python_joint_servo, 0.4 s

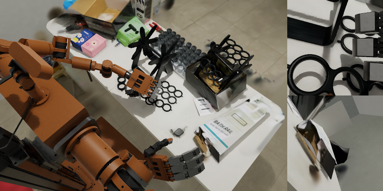R joints 99 -82 -141 -56 -114 128 151, 324 -423 133, 92 2 -39, -3 100 -1, 114, tips -129 -30 147, -226 -162 111, -203 -195 108, -176 -221 95. L joints -135 -83 -18 63 -138 -22 -53, 493 -36 61, 30 34 -89, 85 -51 9, 44, tips -132 59 129, -148 118 120, -113 136 127, -88 161 116. Camera -16 -492 1150, 39 35 -85, 67 -74 0
right.servo_j([1.724, -1.428, -2.461, -0.977, -1.996, 2.232, 2.630])
right.gripper.move(0.114)
right.move_thumb(-0.129, -0.030, 0.147)
right.move_index(-0.226, -0.162, 0.111)
right.move_middle(-0.203, -0.195, 0.108)
right.move_ring(-0.176, -0.221, 0.095)
left.servo_j([-2.360, -1.444, -0.311, 1.093, -2.407, -0.386, -0.930])
left.gripper.move(0.044)
left.move_thumb(-0.132, 0.059, 0.129)
left.move_index(-0.148, 0.118, 0.120)
left.move_middle(-0.113, 0.136, 0.127)
left.move_ring(-0.088, 0.161, 0.116)

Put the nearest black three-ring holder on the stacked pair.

right.servo_j([1.725, -1.431, -2.462, -0.979, -2.000, 2.230, 2.626])
right.move_index(-0.226, -0.162, 0.112)
right.move_middle(-0.203, -0.194, 0.109)
left.servo_j([-2.379, -1.322, -0.422, 1.012, -2.403, -0.796, -0.889])
left.gripper.move(0.043)
left.move_thumb(-0.132, 0.060, 0.129)
left.move_index(-0.149, 0.119, 0.120)
left.move_middle(-0.112, 0.136, 0.127)
left.move_ring(-0.088, 0.160, 0.116)
